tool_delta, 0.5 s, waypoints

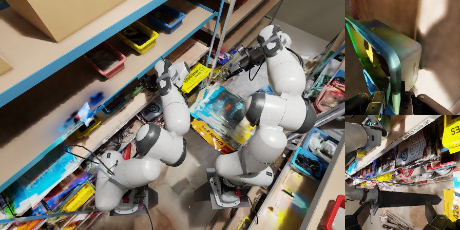R 301 794 665, -77 61 -20, 45 74 50, 88. L -212 890 679, -82 57 7, 50 76 -42, 20. Camera 1198, -1 89 46, 100 1 0

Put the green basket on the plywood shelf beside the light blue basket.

R500499500500500500501 L506499509501498503480
